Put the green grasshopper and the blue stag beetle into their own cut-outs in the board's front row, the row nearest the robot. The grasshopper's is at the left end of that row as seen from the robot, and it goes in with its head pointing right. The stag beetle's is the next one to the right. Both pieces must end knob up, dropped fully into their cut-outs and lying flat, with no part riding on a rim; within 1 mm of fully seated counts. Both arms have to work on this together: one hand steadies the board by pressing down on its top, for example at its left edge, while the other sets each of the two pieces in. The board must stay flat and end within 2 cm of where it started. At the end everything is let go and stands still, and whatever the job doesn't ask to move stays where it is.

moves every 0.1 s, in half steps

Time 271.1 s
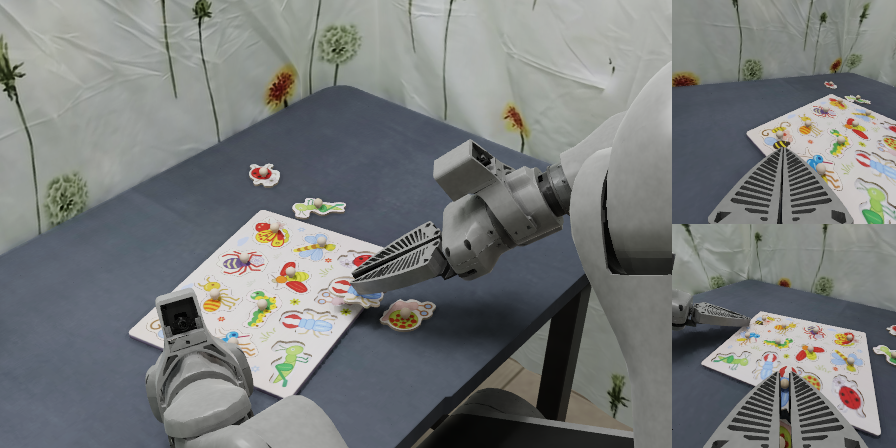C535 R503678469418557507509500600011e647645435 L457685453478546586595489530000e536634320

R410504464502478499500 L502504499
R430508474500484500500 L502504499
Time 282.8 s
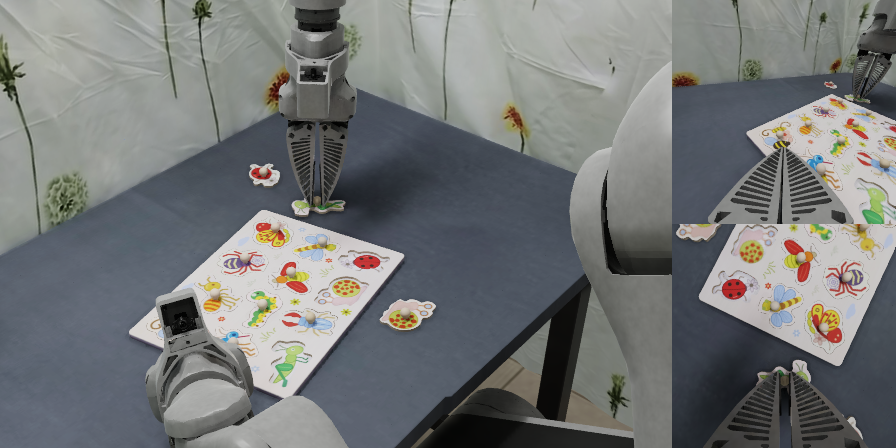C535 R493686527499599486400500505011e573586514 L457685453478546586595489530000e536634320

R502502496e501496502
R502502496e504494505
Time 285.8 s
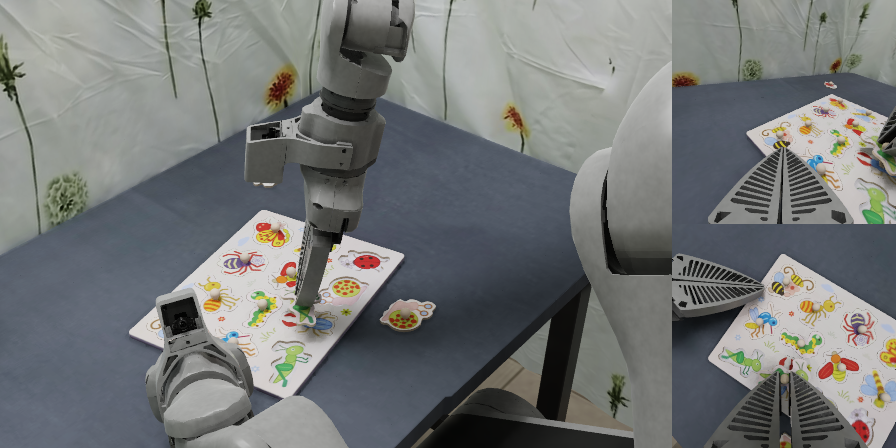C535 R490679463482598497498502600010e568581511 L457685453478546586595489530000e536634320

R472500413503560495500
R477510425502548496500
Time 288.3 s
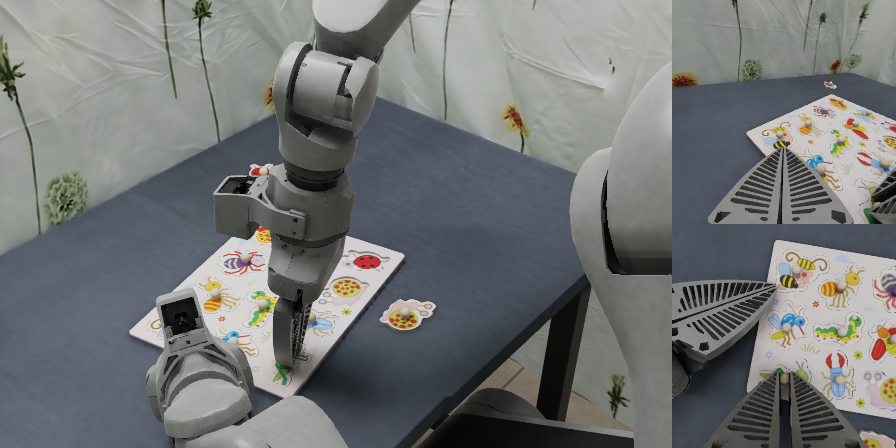C535 R486686447488599504532500595010e555573497 L457685453478546586595489530000e536634320

R499496498
R500498500
hold
R500498503e500486500
R500498503e500484500
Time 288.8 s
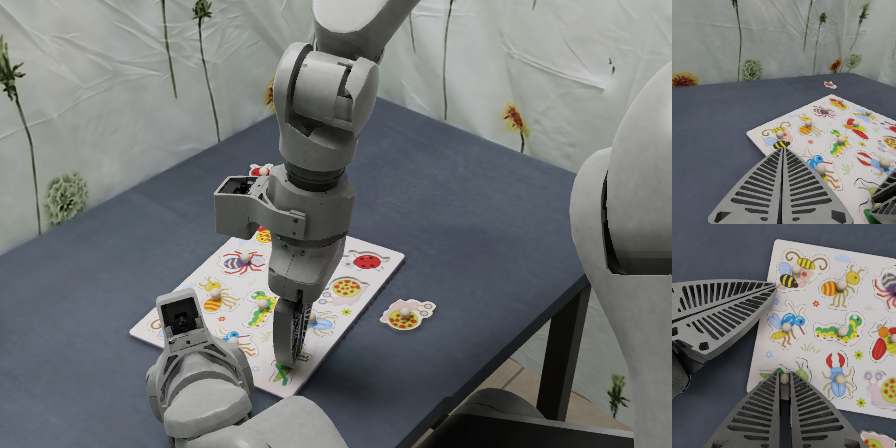C535 R486686447488599503533501595010e555572497 L457685453478546586595489530000e536634320

R498498504
R498500501
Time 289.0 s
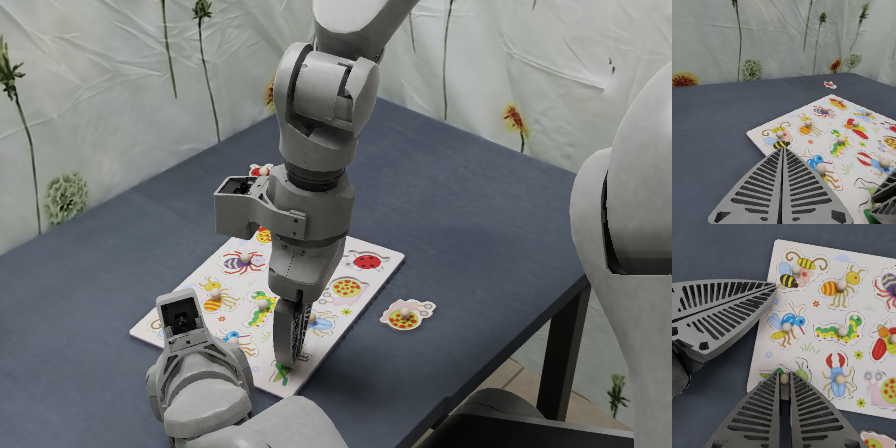C535 R486686447488599504532501595010e555571496 L457685453478546586595489530000e536634320

hold
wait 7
R498498501501498502522
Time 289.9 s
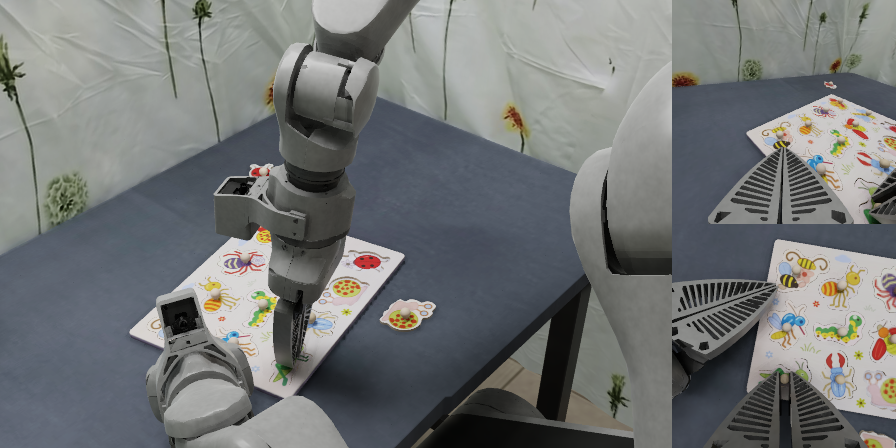C535 R486686447488599504532500595010e555571496 L457685453478546586595489530000e536634320

R498498501501498502522
R497498503501500502515
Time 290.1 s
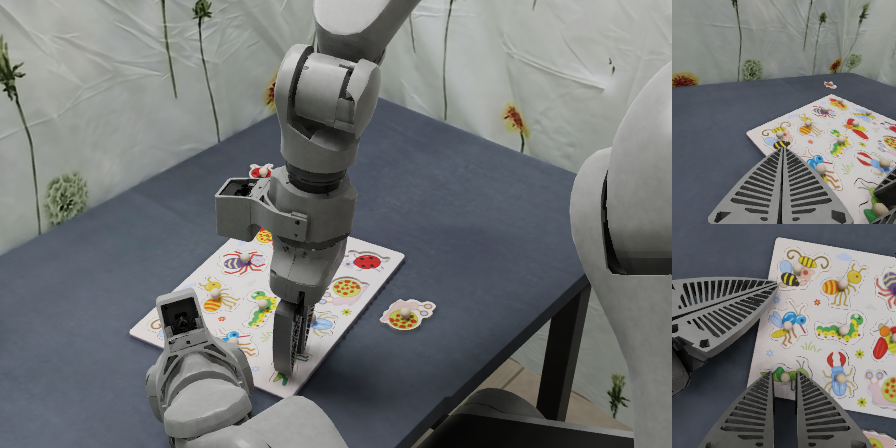C535 R487686447488599503532501595029e555571496 L457685453478546586595489530000e536634320

R495498504
hold
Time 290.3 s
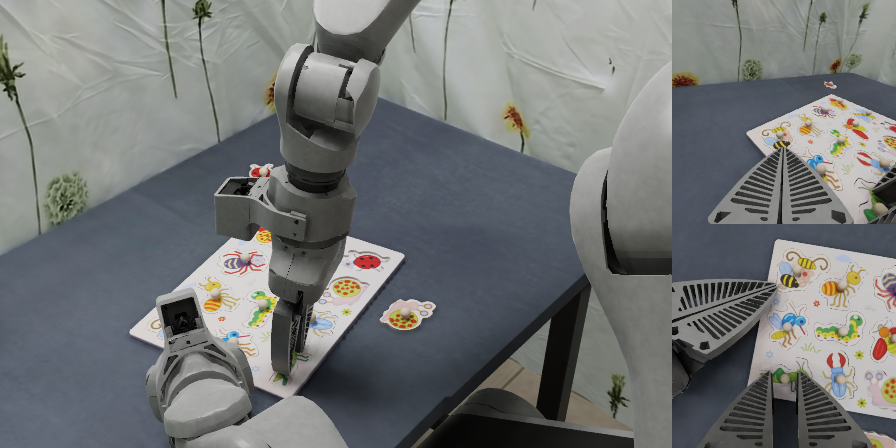C535 R486686447488599504532501595031e555571496 L457685453478546586595489530000e536634320

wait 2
R500494503
R500490503
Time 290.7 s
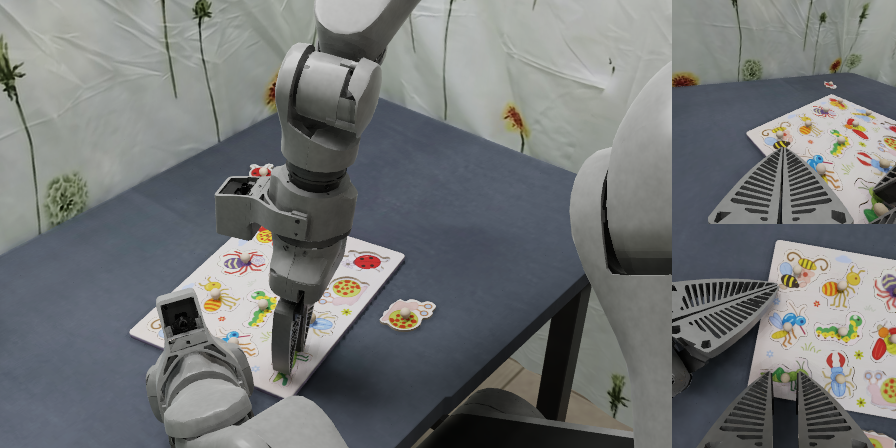C535 R487685447488599504532500595031e555570496 L457685453478546586595489530000e536634320

R503474500 L500494497
R507460496 L502486496
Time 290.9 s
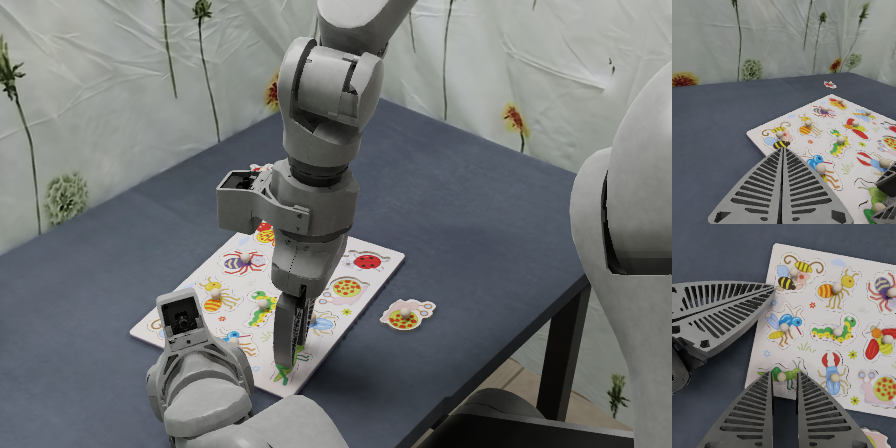C535 R487684448488599505532499595031e555569497 L457685453478546586595489530000e536634320

R514454488 L506458476
R521456487 L510432460
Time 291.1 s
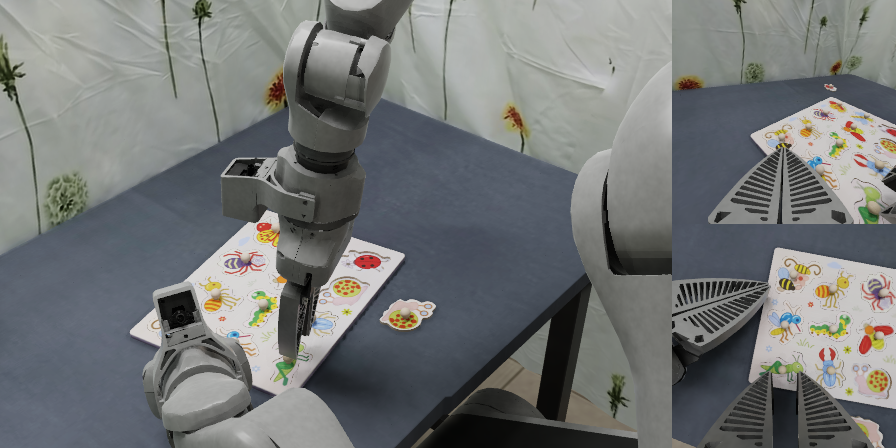C535 R488680447488599505532499595031e556566498 L457681451478546586595489531000e536633319

R519464489 L517438456
R518476490 L520452459
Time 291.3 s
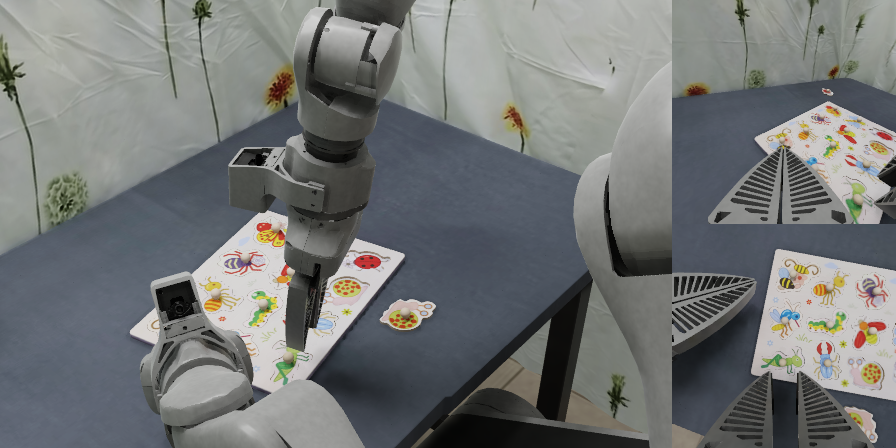C535 R490677446487599505531499595031e557565499 L458675446478546586595489531000e539631315

R509486492 L514474477
R502492493 L509492495
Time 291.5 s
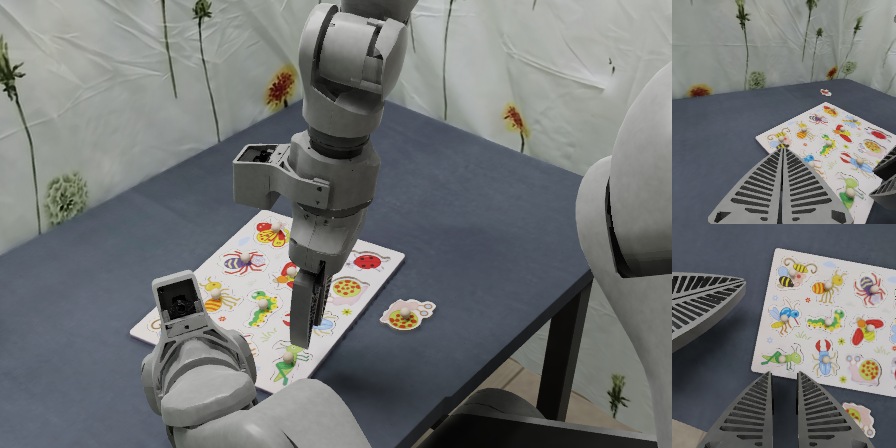C535 R492675446487599505532499595031e557565500 L459672443478547586595489531000e540629313

R500496494 L504496502
R501496492 L504494502
R501496492 L504494502
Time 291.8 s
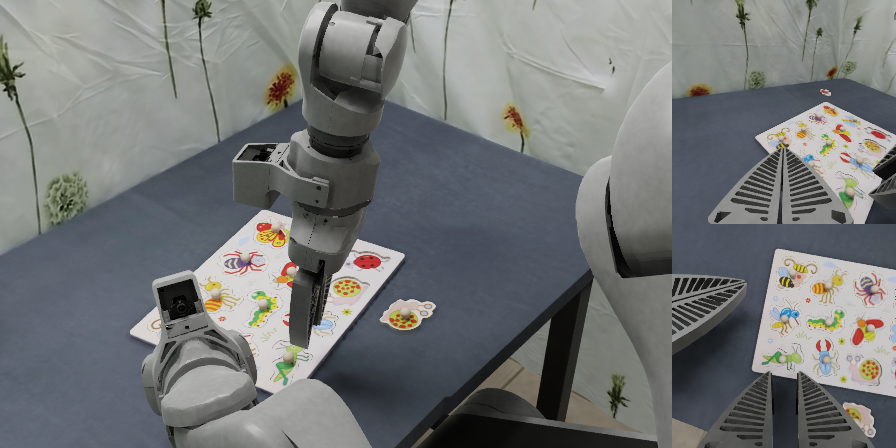C535 R492675446487599505532500595031e557565500 L459672443478547586595489530000e540629313

R500496494 L504494502
L500496500
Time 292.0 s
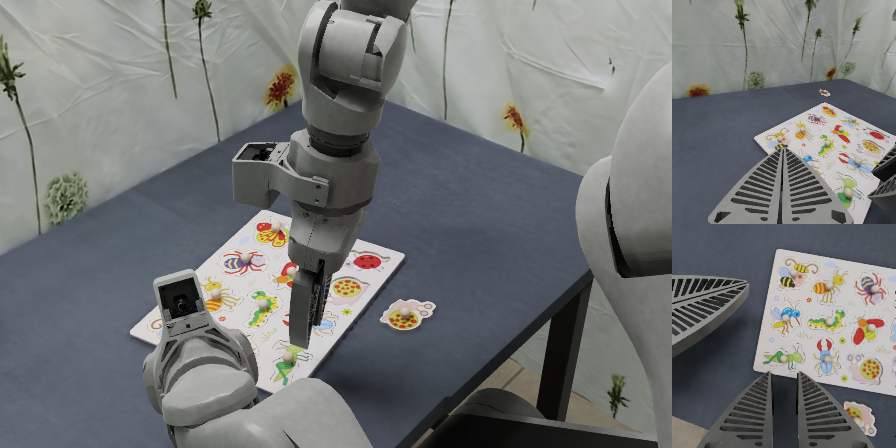C535 R492675446487599504532500595031e557565500 L460672443478547586595489530000e540629313

hold
hold
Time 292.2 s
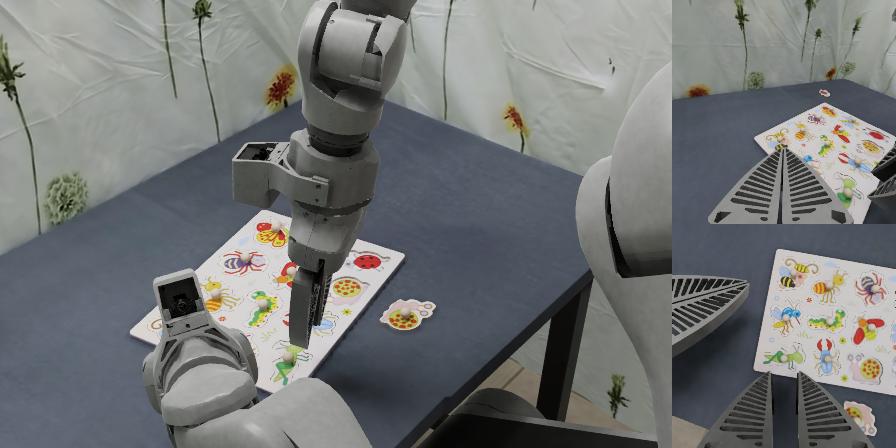C535 R492675445487599504532500595031e557565500 L460672443478546586595488530000e540629313

hold
hold
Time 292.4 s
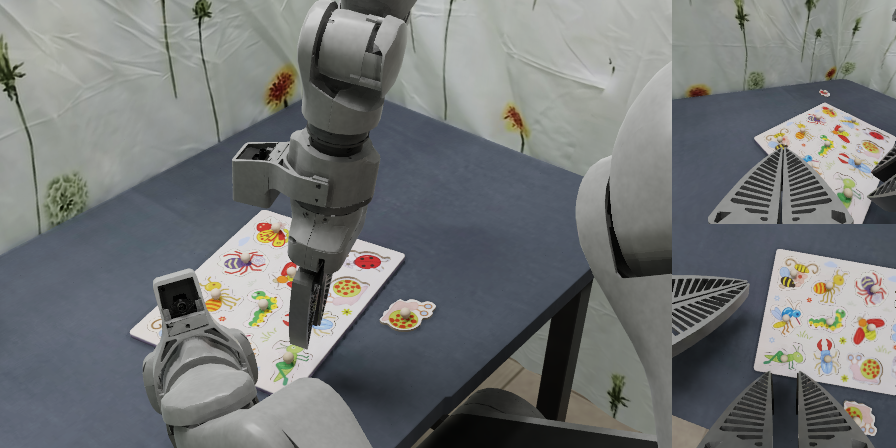C535 R492675445487599504532500595031e557565500 L460672443478546586595488530000e540629313

hold
hold
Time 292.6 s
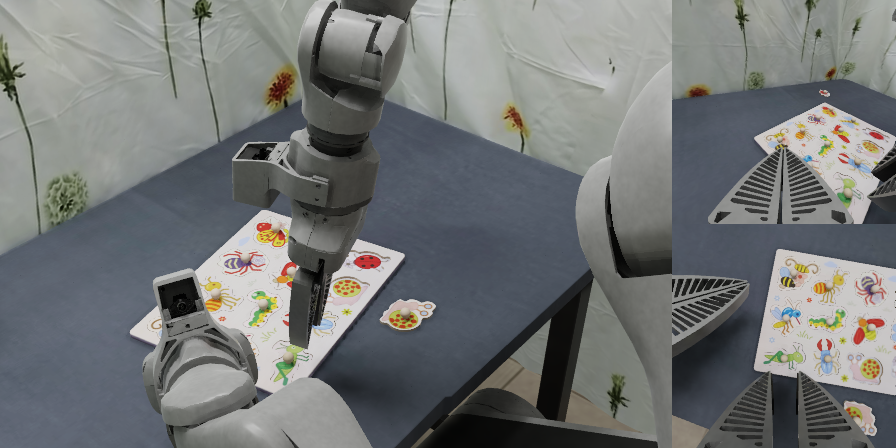C535 R492675445487599504532500595031e557565500 L460671443478546586595488530000e540629313

hold
hold
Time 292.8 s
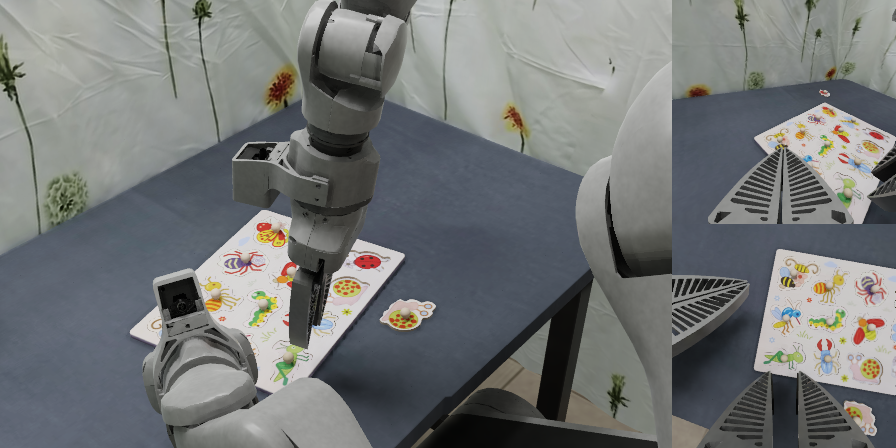C535 R492675445487599504532500595031e557565500 L460671443478546586595488530000e540629313

hold
hold
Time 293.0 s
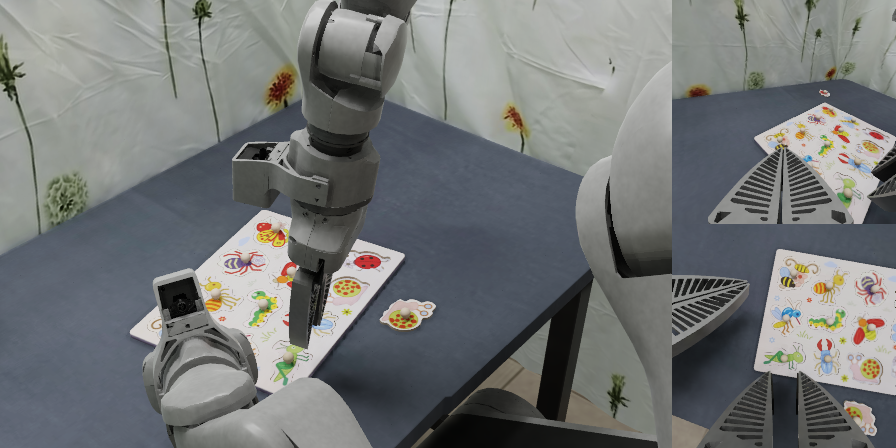C535 R492675445487599504532500595031e557565500 L460671443478546586595488530000e540629313

hold
hold
